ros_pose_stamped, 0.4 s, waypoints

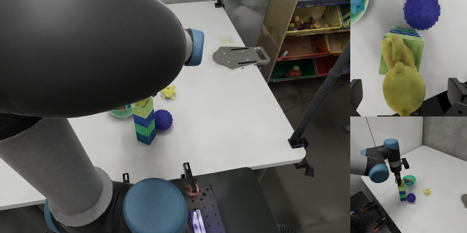R 415 -4 272, 0 0 -100, -45 -89 0, 85. Camera -199 4 864, 63 -12 -76, -19 -98 0
pose: {position: {x: 0.4151, y: -0.0041, z: 0.2716}, orientation: {x: 0.973, y: -0.232, z: -0.001, w: 0.000}}
gripper: {position: 0.0846}

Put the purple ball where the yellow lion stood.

pose: {position: {x: 0.4174, y: -0.0040, z: 0.2935}, orientation: {x: 0.973, y: -0.232, z: -0.001, w: 0.000}}
gripper: {position: 0.0850}
